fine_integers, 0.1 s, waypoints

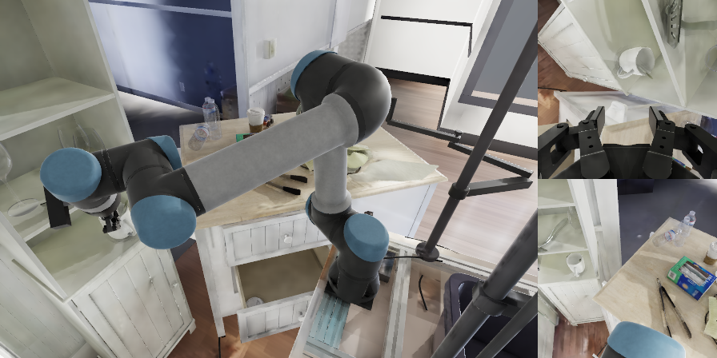R 564 282 878, 50 -39 -77, 58 -51 64, 50. Camera 10 575 1344, 35 -72 -60, -90 -43 0
56425,28172,87760,22653,10471,4135,5000

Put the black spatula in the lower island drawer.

64854,33123,92242,21917,10392,4340,5000
